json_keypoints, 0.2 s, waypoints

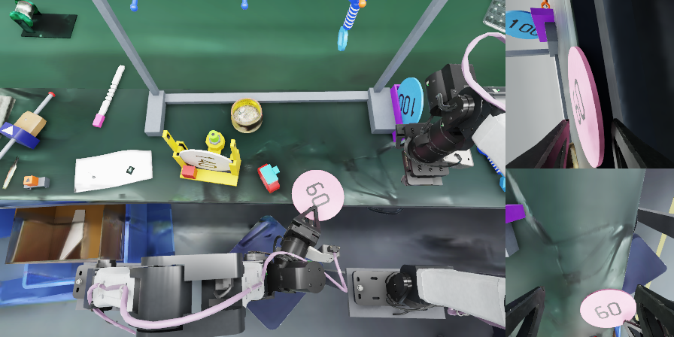R 259 -311 121, 1 -1 -100, -100 -3 -1, 75. L 162 -126 7, 83 -45 -33, -29 15 -94, 35. Camera 55 3 715, 30 2 -95, 2 -100 -2
{"right": {"points": [257.9, -310.1, 240.7, 306.7, -309.4, 121.1, 211.3, -312.4, 120.3]}, "left": {"points": [62.8, -72.1, 47.0, 154.1, -122.0, -18.8, 170.3, -130.6, 33.5]}}

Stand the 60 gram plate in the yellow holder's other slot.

{"right": {"points": [257.9, -310.1, 240.7, 306.8, -309.4, 121.1, 211.2, -312.4, 120.3]}, "left": {"points": [61.7, -74.4, 73.0, 150.5, -127.3, 5.8, 167.0, -137.0, 58.9]}}
